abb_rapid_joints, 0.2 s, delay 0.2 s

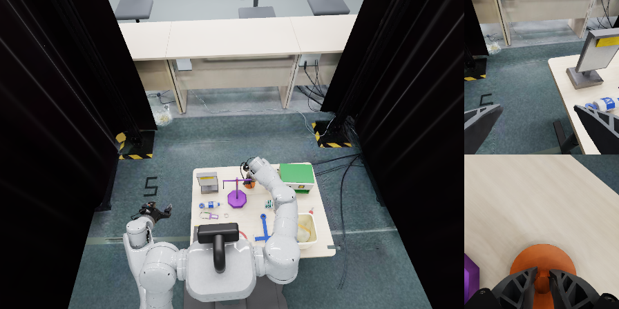R joints -25 -71 -6 -35 58 41 27, 559 -167 29, 18 16 -97, 65 -76 -1, 16. L joints 119 -78 -123 -132 1 49 -46, 353 315 227, 77 -19 -61, -23 -97 1, 79. Camera -155 -43 1414, 56 -1 -83, -5 -100 -2
T_ROB_R: MoveAbsJ [-25.3,-71.5,-5.9,-35.1,58.1,41.2,27.2], vmax, fine, tool0;
T_ROB_R: g_MoveTo 15.8;
T_ROB_L: MoveAbsJ [118.9,-77.9,-122.8,-132.1,1.2,49.3,-45.9], vmax, fine, tool0;
T_ROB_L: g_MoveTo 78.8;

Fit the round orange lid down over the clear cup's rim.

T_ROB_R: MoveAbsJ [-16.8,-58.0,-2.5,-58.7,60.9,54.7,21.5], vmax, fine, tool0;
T_ROB_R: g_MoveTo 0.0;
